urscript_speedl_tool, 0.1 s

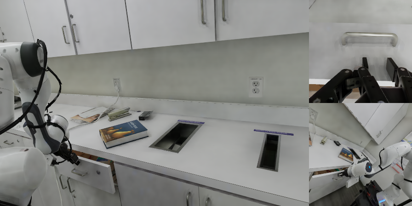R -497 576 982, 27 89 38, -85 3 52, 36. Camera 506, -3 28 96, 99 11 0

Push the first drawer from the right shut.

speedl(in_tool([-0.037, -0.003, 0.020, -0.02, -0.04, 0.00]), a=5)
rq_move(153)
